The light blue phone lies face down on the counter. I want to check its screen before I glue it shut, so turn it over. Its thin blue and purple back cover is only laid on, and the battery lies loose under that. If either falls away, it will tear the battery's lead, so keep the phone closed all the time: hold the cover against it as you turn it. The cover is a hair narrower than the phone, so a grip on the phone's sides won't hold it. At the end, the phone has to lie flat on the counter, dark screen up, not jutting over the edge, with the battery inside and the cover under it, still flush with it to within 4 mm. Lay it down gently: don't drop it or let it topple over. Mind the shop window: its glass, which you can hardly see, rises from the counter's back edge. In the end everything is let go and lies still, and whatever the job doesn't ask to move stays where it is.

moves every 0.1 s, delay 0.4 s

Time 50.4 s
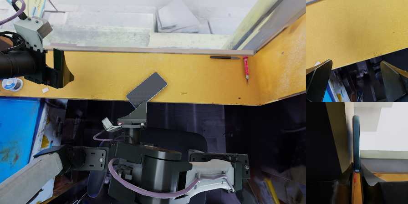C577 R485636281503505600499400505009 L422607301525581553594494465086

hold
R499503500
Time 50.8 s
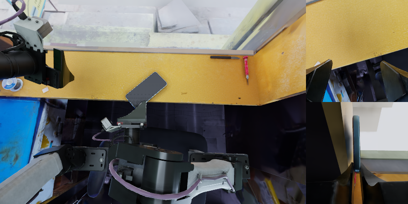C577 R485635281503505600499400505009 L422607301525581553594494465086

R500509500
R501510500
R502512500
R502512500
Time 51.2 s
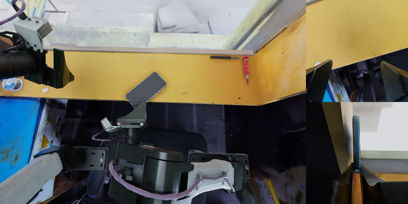C577 R484635281503505600500400505009 L422607301525581553594494465086

R502512500
R502511500500499499514
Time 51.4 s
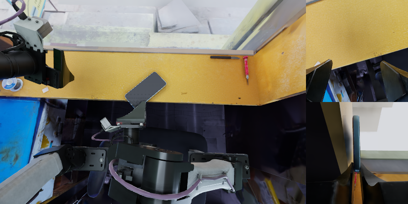C577 R484635281503505600500400505009 L422607301525581553594494465086

R503511500500499499513
R503511500500499498527 L515503498501502500500
R502509500500499497517 L529505497501505500500
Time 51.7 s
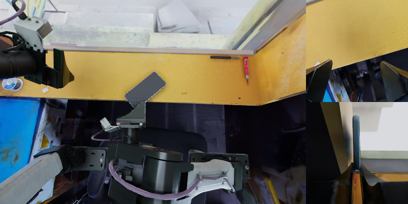C577 R484635281503505600500400505009 L422607301525581553594494465086

R501504499500499498510 L541508496501507500500
R500502498 L544511498502507500500
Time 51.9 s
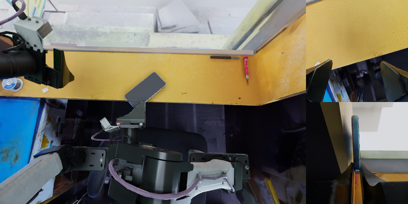C577 R484635281503505600501400505015 L422607301525581553594494465086

R499501497 L539511502502505501500
R502501495499498499500 L538510504503504501500
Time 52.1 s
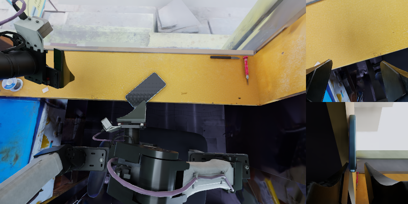C577 R484637281503505600501400505032 L424607300526581552593494464086

R504501493499497498500 L538509506504503501500
R507501492498497498500 L538509506505503500500
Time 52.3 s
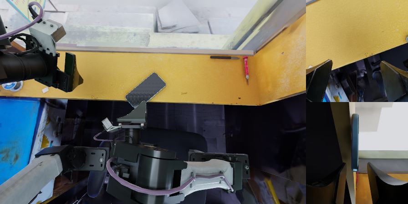C577 R485637281503504600501400504037 L431608299529581550590494457086

R511501489498495498500 L539510506505503500500
R512499487497493499500 L539510507505503500500
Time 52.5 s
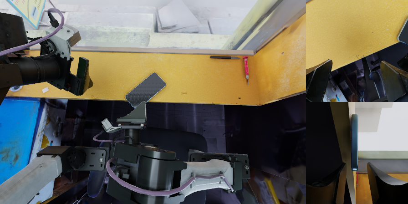C577 R484637281502504600501400504037 L439609297532582548588494452086

R511496486497491501500 L539510507504503500500
R510493486496491502500 L540512507503503500500
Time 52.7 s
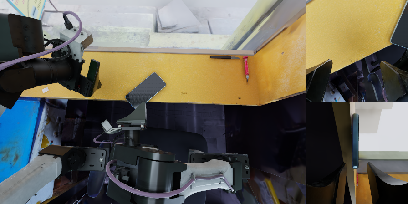C577 R484638280501505600500400505037 L445610297534582547585495448086

R511493486495491502500 L541514507503503500500
R512493487494492502500 L541513507503503500500
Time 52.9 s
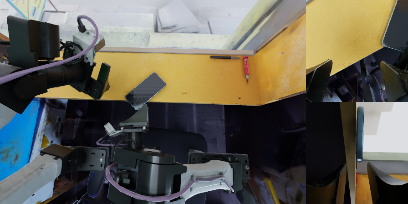C577 R487639278499506600498400505037 L452611296536581546583495444086

R515493488492493501500 L542513508504504500500
R518494489491494499500 L543514508505504500500
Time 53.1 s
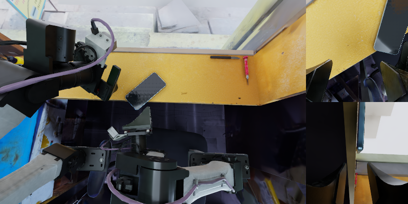C577 R489638275495507600497400506037 L459612296538580546580496440086

R521495490491495497500 L543512510505504499500
R520499491492496496500 L539516511506504498500
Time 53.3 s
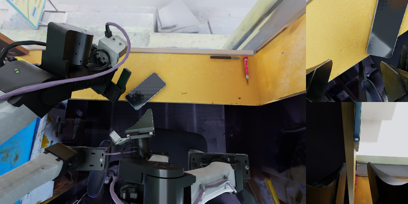C577 R490637273490508599497400508037 L465614295540581544578496437086

R520503494493497494500 L533517513506503497500
R518504496494498494500 L529517514506502497500
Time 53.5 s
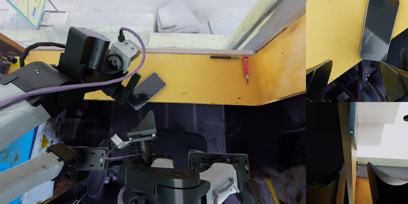C577 R492635271486511598499401511037 L471616294540582541575497434086

R517503497496498494500 L524519511505502498500
R514501497497499496500 L519519508504502499500
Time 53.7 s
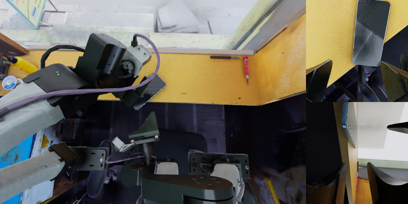C577 R493632269483514598501401515037 L477619293541582540572497430086

R512501498497499496500 L514519506504501499500
R510500499498500497500 L510518505504501499500
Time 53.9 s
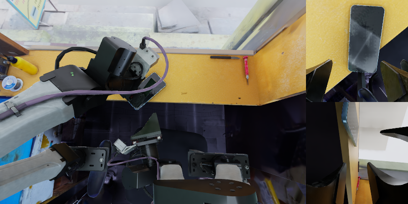C577 R495632268482517597500402518037 L481621294543581540570498429086

R509500500 L508517504503500499500
R508500500 L508517504
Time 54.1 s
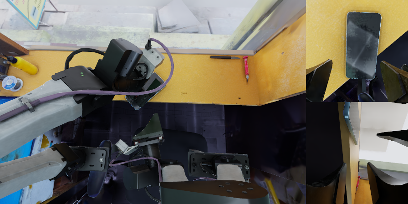C577 R496633267481519596498402519037 L485624295544580540569498427086

R508500500 L508516504502501500500
R507500500 L507517504
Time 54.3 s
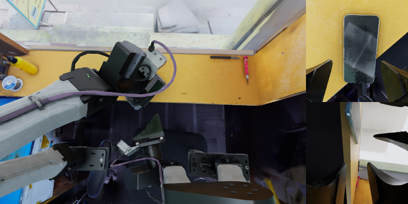C577 R497633267481520596497402520037 L486625295545580540568499426086

R505500500 L506516503
R503500500 L505513502
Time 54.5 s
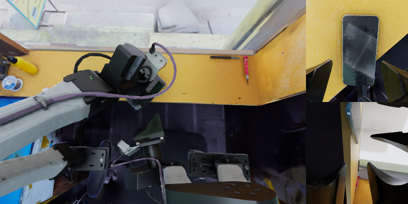C577 R497633267481521596496402520037 L487627295545579540567499426086

L505511502
L504510502
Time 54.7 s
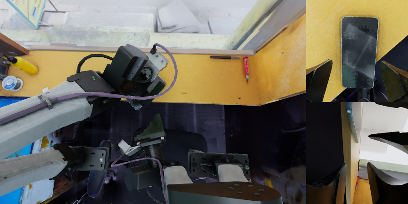C577 R498633267481521596496402521037 L488628296546579540567499426086

L503510502
L503510501
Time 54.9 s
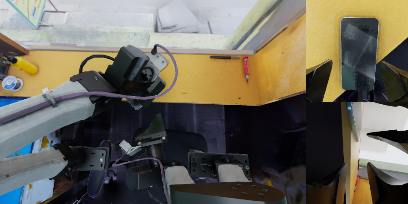C577 R499633267482522596495402521037 L488629296546579540567499426086

L503510501
L502509501
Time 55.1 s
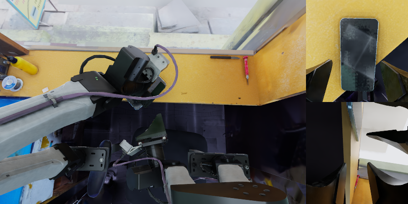C577 R499633267482522596495402521037 L488629296546579540567499426086

L501504502
L501501502
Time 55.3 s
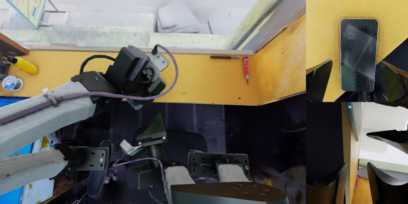C577 R499633267482522596495402521037 L488629296546579541567499426086

hold
hold
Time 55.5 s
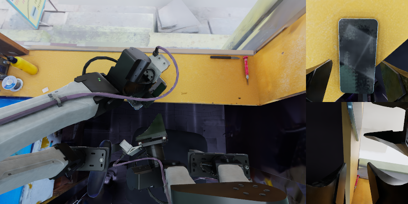C577 R499633267482522596494402521037 L489631296546579540567500425086

hold
hold
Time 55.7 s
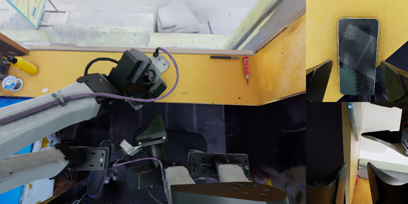C577 R499633267482522596494402521037 L489632296546579541567500426086

hold
hold
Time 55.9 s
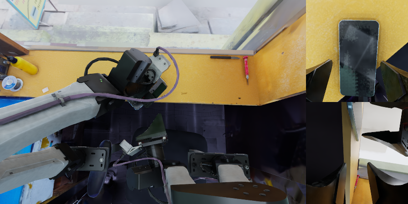C577 R499633267482522596494402521037 L489632297546579542567500426086

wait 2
L498503498
L497506497498500501500
L497507497
L498507498498500501500
L498508498498500501500
L499508499498500502500
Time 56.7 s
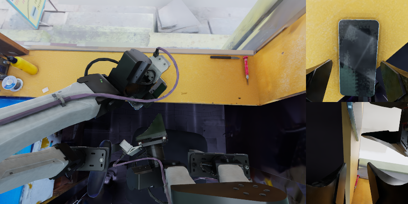C577 R499633267482522596495402521037 L489632296545579541567500426086

L499507500
L499506500498500501500
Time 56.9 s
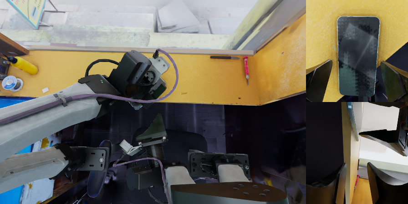C577 R499633267482522596495402521037 L488633296545580540567500426086

L500504500
L500504500499500501500
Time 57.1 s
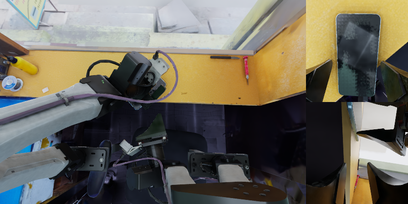C577 R499633267482522596495402521037 L488635295544581539567500426086

L500504500
L499506500498500501500
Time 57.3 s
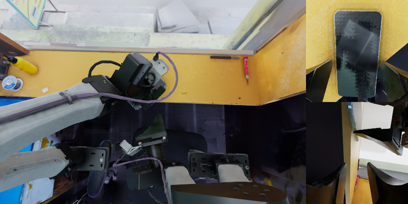C577 R499633267482522596495402521037 L487636295543582538567500426086

L499506500
L499505499
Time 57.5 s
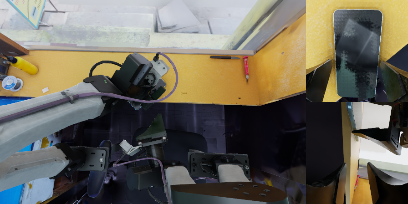C577 R499633267482522596495402521037 L487637295542582538567500426086

L498505499
L498506499
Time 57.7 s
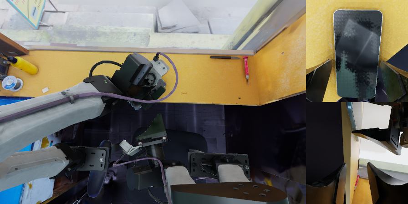C577 R499633267482522596495402521037 L487637295542582538567500426086

L498506499
L498506499
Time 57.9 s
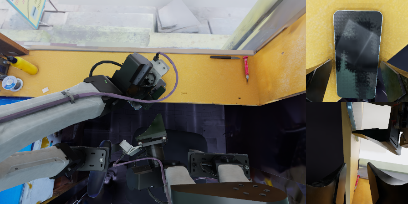C577 R499633267482522596495402521037 L488637295543582538567500426086

L498506499
L498505499
L499505499499500501500
L499504500
L497504502
L494504504
L489504510
L485504515
L480504520
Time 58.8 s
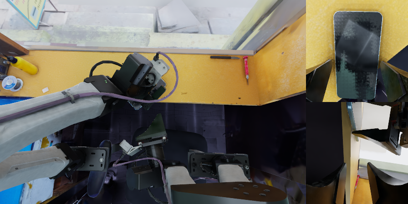C577 R499633267482522596495402521037 L488637295543582538567500426086

L476503523501501503500
L474502525502501504500
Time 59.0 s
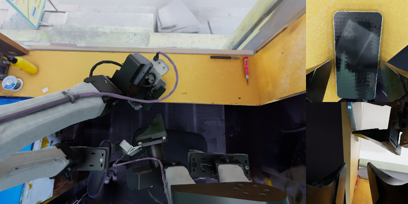C577 R499633267482522596495402521037 L488637295543582538567499426086

L473502525502502505500
L473502526502502506500
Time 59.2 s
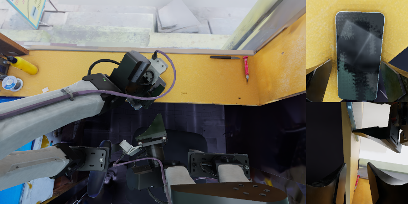C577 R499633267482522596495402521037 L487637296545582537568496426086

L473502525502502506500
L473502524501502506500
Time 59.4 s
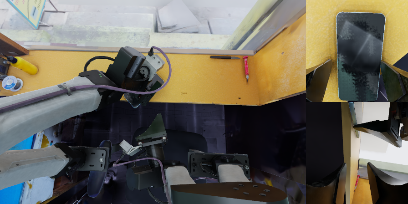C577 R499633267482522596495402521037 L485638299546581537568495427087

L472502523501502506500
L474502518500502506500
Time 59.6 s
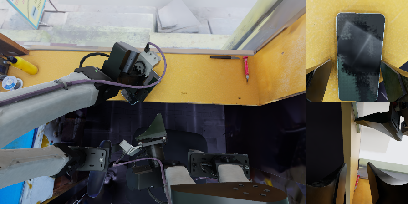C577 R499633267482522596495402521037 L482638302546581537568495427087

L477503513500502506500
L482503507499502506500
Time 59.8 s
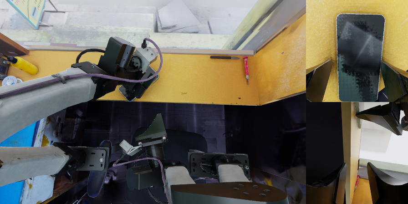C577 R499633267482522596495402521037 L480637306546580538568496427087

L484503504499502506500
L488503499499501506500
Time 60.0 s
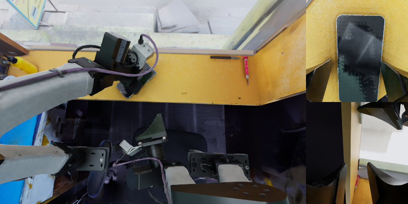C577 R499633267482522596495402521037 L478637309546580539568496427087

L491503496499501505500
L492502495499501505500
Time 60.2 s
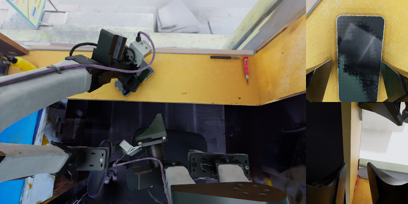C577 R499633267482522596495402521037 L476637311546580539568497427087

L493500493499500505500
L492495494499500505500
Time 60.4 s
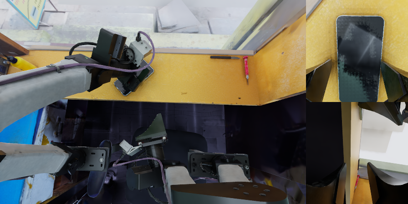C577 R499633267482522596495402521037 L476637311546580539567497426087

L492488494499500505500
L488475491499500505500
L485462489499500504500
L487453491
L490448496
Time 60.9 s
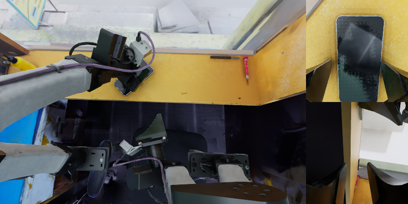C577 R499633267482522596495402521037 L476637311546580539567497426087

L492457497
L492468495
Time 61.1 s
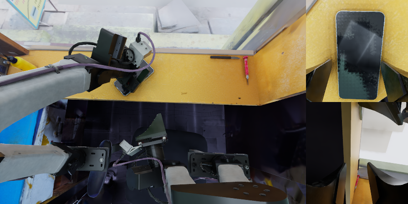C577 R499633267482522596495402521037 L475636309543582537568498427087

L492479495
L493482497
